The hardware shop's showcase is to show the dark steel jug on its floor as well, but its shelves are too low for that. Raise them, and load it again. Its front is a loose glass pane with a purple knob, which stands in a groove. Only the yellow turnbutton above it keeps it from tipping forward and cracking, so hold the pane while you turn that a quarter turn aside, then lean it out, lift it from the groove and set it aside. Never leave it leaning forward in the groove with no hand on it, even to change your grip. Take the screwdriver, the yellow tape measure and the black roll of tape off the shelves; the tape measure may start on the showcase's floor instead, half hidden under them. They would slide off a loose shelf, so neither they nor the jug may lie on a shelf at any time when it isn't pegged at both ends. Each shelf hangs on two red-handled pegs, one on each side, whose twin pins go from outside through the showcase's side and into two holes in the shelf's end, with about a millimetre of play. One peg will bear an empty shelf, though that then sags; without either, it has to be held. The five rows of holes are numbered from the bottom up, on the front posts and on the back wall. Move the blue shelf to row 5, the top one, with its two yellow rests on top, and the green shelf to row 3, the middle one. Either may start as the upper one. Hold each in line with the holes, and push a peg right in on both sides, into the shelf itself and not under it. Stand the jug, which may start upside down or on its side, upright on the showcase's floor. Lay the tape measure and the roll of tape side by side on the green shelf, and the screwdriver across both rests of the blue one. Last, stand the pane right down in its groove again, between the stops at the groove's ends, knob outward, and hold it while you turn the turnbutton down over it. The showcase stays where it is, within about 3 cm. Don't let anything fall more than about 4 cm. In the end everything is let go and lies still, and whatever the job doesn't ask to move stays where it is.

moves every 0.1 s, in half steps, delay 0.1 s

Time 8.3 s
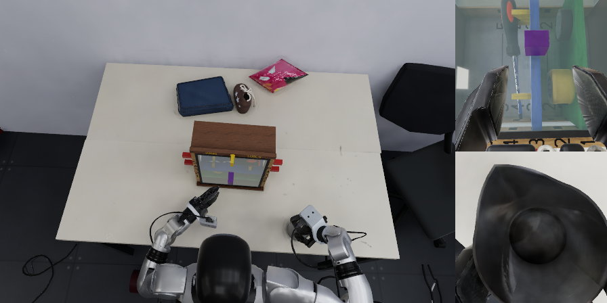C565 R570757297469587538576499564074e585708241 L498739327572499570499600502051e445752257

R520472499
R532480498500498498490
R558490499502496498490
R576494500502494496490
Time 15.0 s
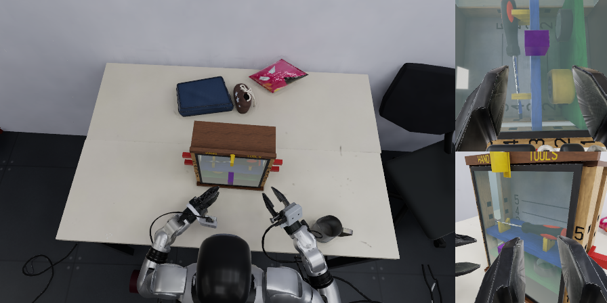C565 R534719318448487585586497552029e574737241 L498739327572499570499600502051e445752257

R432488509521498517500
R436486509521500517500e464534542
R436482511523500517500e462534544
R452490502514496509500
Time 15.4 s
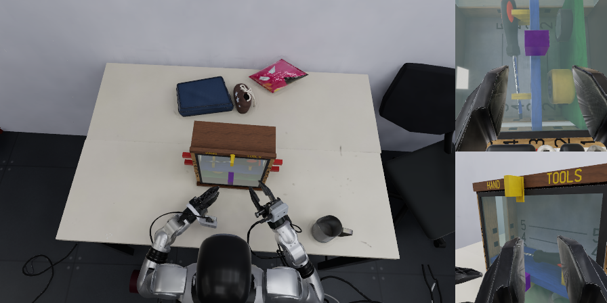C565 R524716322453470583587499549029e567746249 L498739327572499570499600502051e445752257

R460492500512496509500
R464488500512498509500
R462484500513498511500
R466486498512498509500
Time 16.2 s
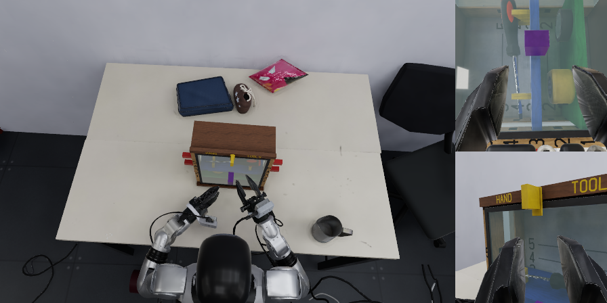C565 R515714326458457580588501547029e558751256 L498739327572499570499600502051e445752257

R474486493508496506500
R480488491506494506500
R483488489506494504500
R487488489504494504500
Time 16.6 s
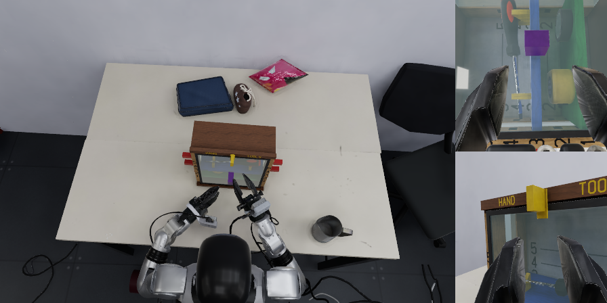C565 R513714327459454579588501547029e556751258 L498739327572499570499600502051e445752257

R487488489504494504500
R485488489504494504500
R485488489504494504500
R489490489504496502500
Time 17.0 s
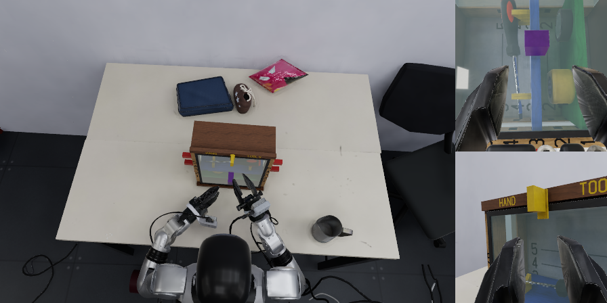C565 R512714327458453578588502548029e556751258 L498739327572499570499600502051e445752257

R494492492
R498494494
hold
hold
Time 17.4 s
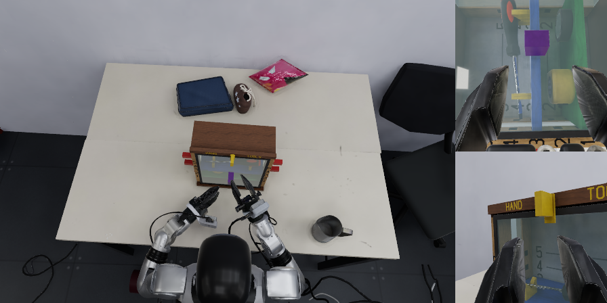C565 R512713326458452577587501549029e556752258 L498739327572499570499600502051e445752257

hold
hold
R498494508 L513500513
R497486518502498500500 L525500525
R495484526 L534504532
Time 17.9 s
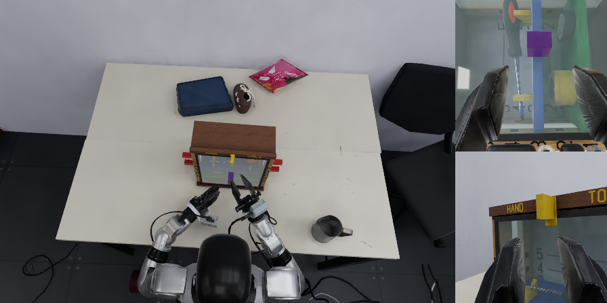C565 R511711326457451576587500549029e556751260 L500738329572497569500600504051e446752259

R498488530 L534508532
R499496522 L523508521
R501496520498500502500 L521508519
R501496520 L519508517
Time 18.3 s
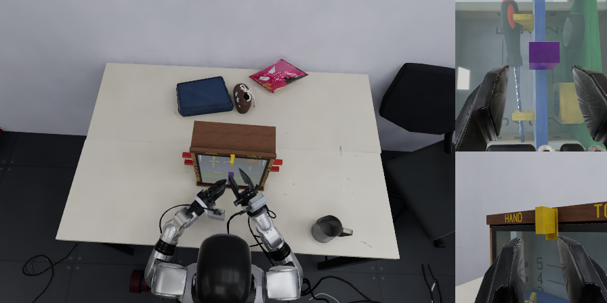C565 R510709329457450575587499550029e555751264 L504738333572498569500600503051e450753264

R501492520 L521504519
R501496514 L513506513
R503502510 L511504511
R502504508 L511502511
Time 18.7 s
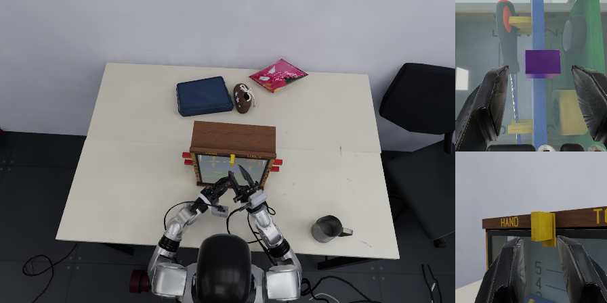C565 R510707331457450575587500550029e554751266 L507739335572499570500600502051e452754267

R502502506 L515500511
R502502506 L515500511
R502502506 L515502513
R502502504 L510502509
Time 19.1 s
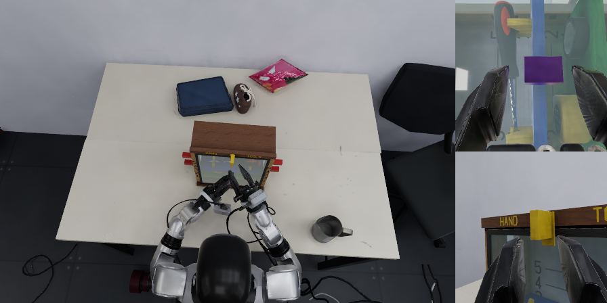C565 R510707332457450575587500550029e554751266 L509739337572499569500600502051e453754269

L506502506
L504498502
L504498502502502500460
L502496502502502500460
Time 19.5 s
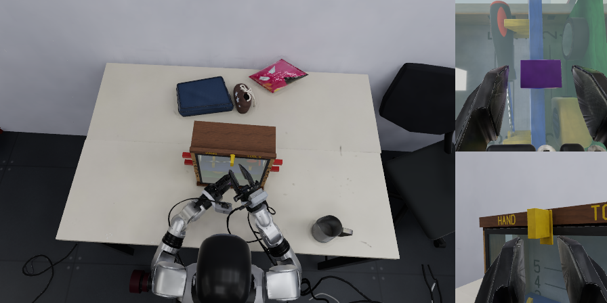C565 R510708332457450576587501549029e554751266 L510739338572499570499600502045e454754270

L502498500502502500463
L500500500500500500475
L500500500500500500475
L500500500500500500475
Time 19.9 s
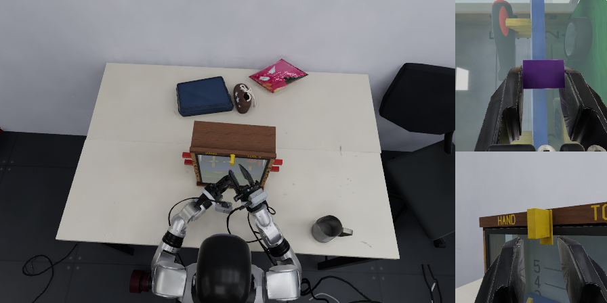C565 R510708332457450576587501549029e554751267 L510739338572499570500600502026e454753270

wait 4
R495492510
R489484521
R487486525502502498494
R491492524502502494494
R495498514507504482500
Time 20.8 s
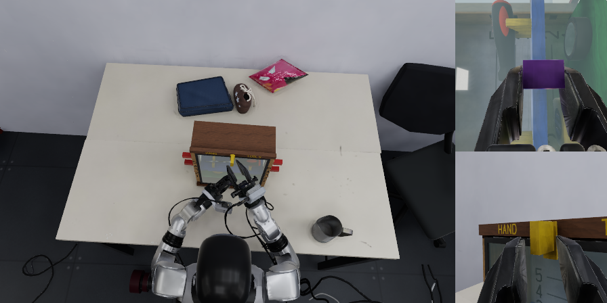C565 R508705335456449574587499550024e553749271 L510739338572499570500600502026e454753270

R498498506514504469500
R500502502520506461500
R502500502522506459500
R502498502522506461500
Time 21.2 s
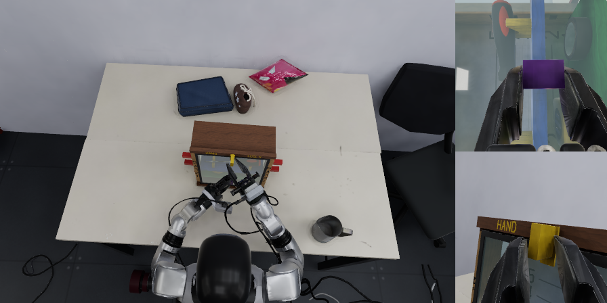C565 R508704336449451571585481548023e556747274 L510739338572499570500600502026e454753270

R502498502524506461500
R502496502524506461500
R502496500524506459500
R502494500524506459500
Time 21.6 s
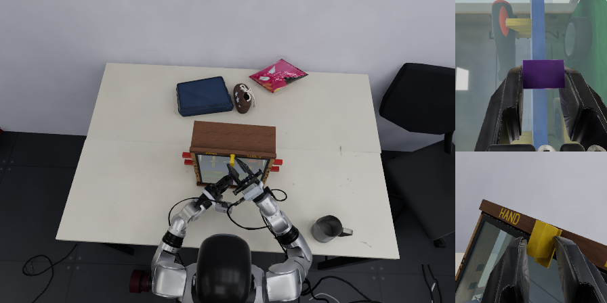C565 R509704336439456566579456543024e562743275 L510739338572499570500600502026e454753270

R502494500524506461500
R502492500526504461500
R502492498526504461500
R502492498526504461500
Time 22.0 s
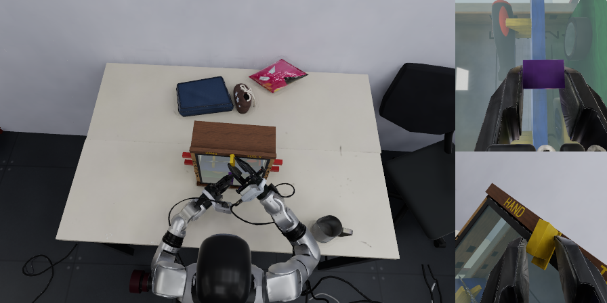C565 R509704337430464562564431533024e567738277 L510739338572499570500600502026e454753270

R502492498526504461500
R500492498526504461500
R500492498526504461500
R502492498526504461495
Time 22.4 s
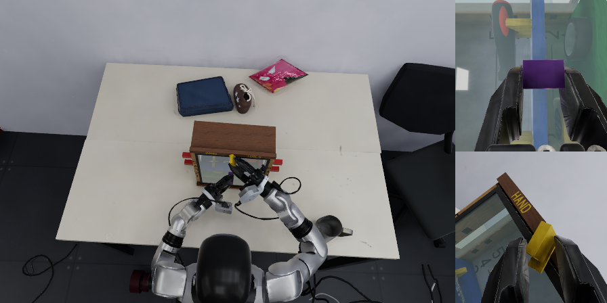C565 R510703337424472559549416523024e571733279 L510739338572499570500600502026e454753270

R502494500526504459495
R502494500526504461500
R502494502524504461500
R504494502524506461500
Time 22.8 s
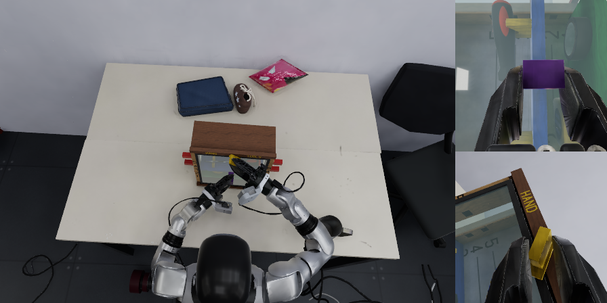C565 R509702336419484557524403508020e574727281 L510739338572499570500600502026e454753270

R506494504524506461500
R506494504526506461500
R506494506526506461500
R508492506519506475500
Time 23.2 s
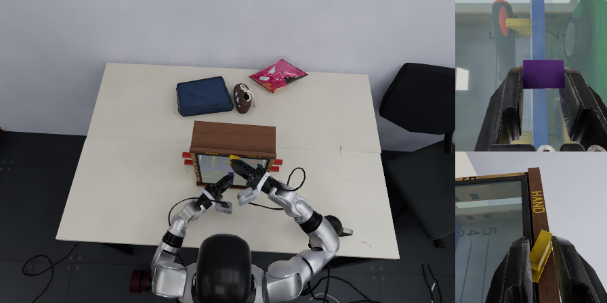C565 R509701336417497556500400495020e575722282 L510739338572499570500600502026e454753270

R508492506509504488500
R508492506504504498490
R508492508504504498490
R508492508504504500493
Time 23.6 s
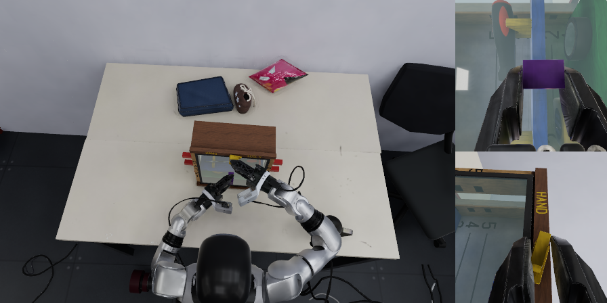C565 R509701336417499556496400492015e576720282 L510739338572499570500600502026e454753270

R508494508
R508494508
R508494506
R506494504502502500516
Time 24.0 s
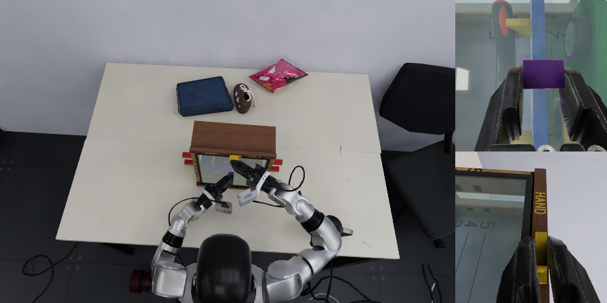C565 R509700336417499556495401491011e576720282 L510739338572499570500600502026e454753270

R504496502502502502516
R500498500500500502509
hold
hold
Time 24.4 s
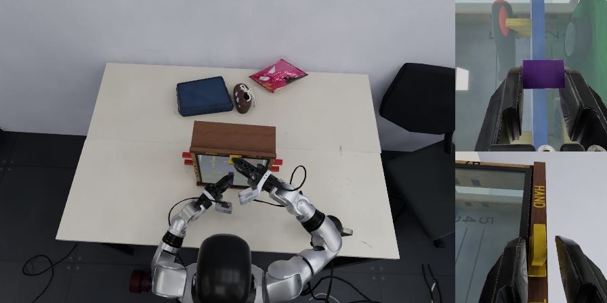C565 R510700336418499558495401491026e576719282 L510739338572499570500600502026e454753270

hold
R515500483
R530500468
R546504466501500510500
R551502469503500520500
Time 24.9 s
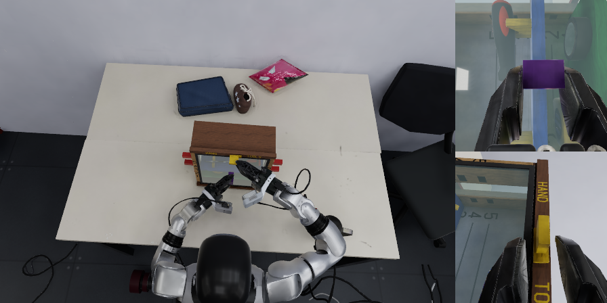C565 R514701334419499559495401491026e578720277 L510739338572499570500600502026e454753270

R559508483504502532500
R564506491506502540500e503546446
R568510499506504546500e494552454
R570512500506506546500
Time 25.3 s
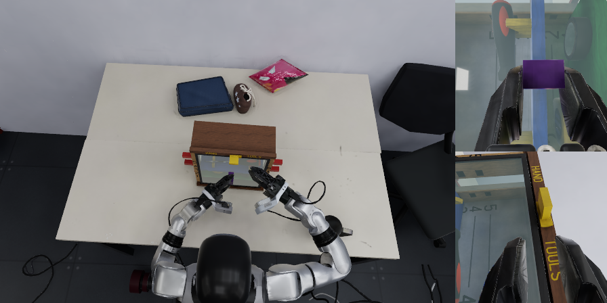C565 R525705331422483561515401491026e581725267 L510739338572499570500600502026e454753270

R564516501504506540500
R556514499504504534500
R546514500501504528500
R528510499501502516500
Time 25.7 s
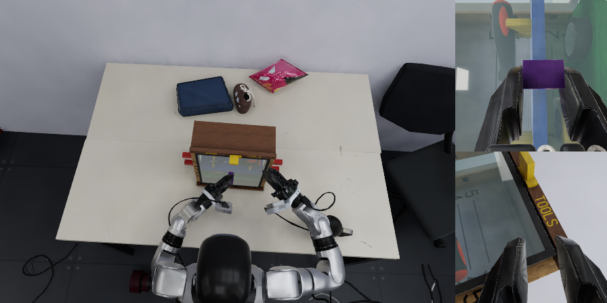C565 R536708332432464564537408487026e579732262 L510739338572499570500600502026e454753270

R522510499501500514500
R520510499501500514500
R520512499499500514500
R518512497499500512500
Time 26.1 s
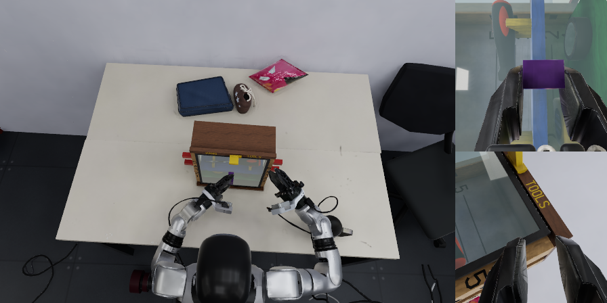C565 R540709332437457564545412486026e578734260 L510739338572499570500600502026e454753270

R516510497499500512500
R516510497499500512500
R514508499499500510500
R512508499498500508500
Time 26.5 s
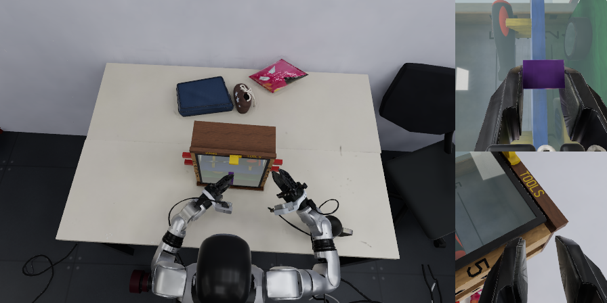C565 R544711332441452565551416485026e577735260 L510739338572499570500600502026e454753270

R508506498498500506500
R502504496
R500504496
R498502498
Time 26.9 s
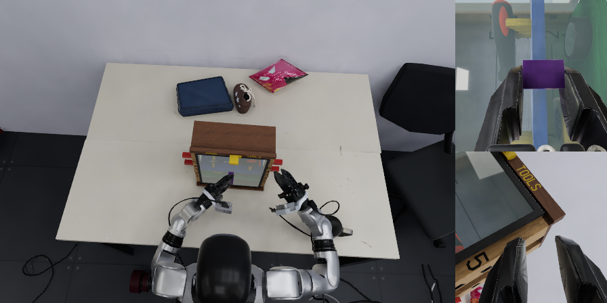C565 R545711332442451565553417484026e577736260 L510739338572499570500600502026e454753270

R498502498
R498502498
R498502498
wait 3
L500502494506500500490
L499502488512500499490
